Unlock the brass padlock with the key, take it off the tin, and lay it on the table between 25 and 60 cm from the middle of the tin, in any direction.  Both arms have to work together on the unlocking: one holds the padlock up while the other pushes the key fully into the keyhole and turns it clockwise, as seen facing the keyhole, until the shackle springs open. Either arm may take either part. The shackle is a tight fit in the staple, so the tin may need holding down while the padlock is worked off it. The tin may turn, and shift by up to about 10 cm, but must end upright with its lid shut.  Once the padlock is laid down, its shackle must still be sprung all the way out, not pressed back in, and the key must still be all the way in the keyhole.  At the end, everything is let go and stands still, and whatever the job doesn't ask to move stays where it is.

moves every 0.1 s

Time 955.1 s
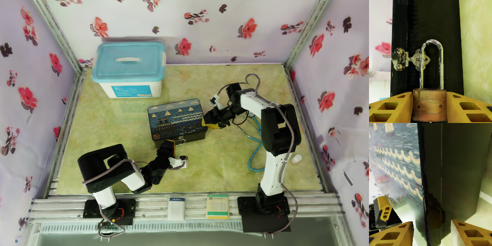C560 R521721373422561484559579514034 L488726355536531588505593465029

R482514464486492500500 L552476487500523485490
R482514464486492500500 L552476487500523485490
R482514464487492500500 L552476487500523485490
R482514464487492500500 L552476487500523485490
R482514464486492500500 L552476487500523485490
R482514464486492500500 L552476487500523485490
R481514463486492500500 L551475490501522485490
R480514462486491500500 L550475492501521484490
R480514461486491500500 L553476490500522485490
R480515461485491500500 L555477488500523485490
R479515460485491500500 L557477488500524485490
R479515459485491501500 L558478487499525486490
R478515458485490501500 L560479485499526486490
R478515458485490501500 L560479485499526486490
R478515459485490501500 L559479485499526486490
R478515459485491501500 L559479485499526486490
R478515459485491501500 L559479485499526486490
R478515458485490501500 L559479485499526486490
R478515458485490501500 L559479485499526486490
R478515459485491501500 L559479485499526486490
R478515459485490501500 L559479485499526486490
R478515458484490501500 L559477486500526486490
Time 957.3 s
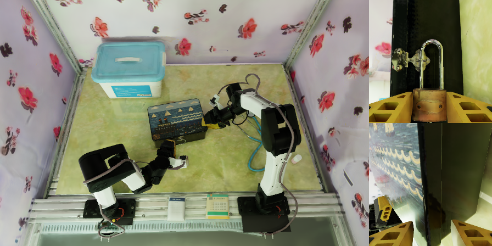C560 R521721373422561484559579514034 L488726356536531588506593465029

R477516457484490501500 L560476487502525485490
R476516456484490501500 L561477487503525486490
R476516455483490501500 L561477487504525486490
R475516453483489501500 L561478487504526487490
R475517452482489501500 L562480487505526488490
